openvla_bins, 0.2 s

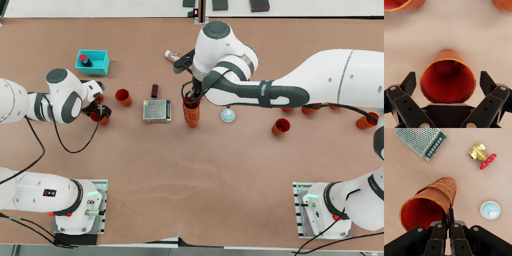R 22 -121 900, -13 35 93, 73 -60 33, 5. L -438 -57 1082, 2 32 95, 99 10 -5, 88. Camera 1061, -1 -32 -95

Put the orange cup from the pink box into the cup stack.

126 128 131 126 131 126 0 128 128 128 128 128 128 255
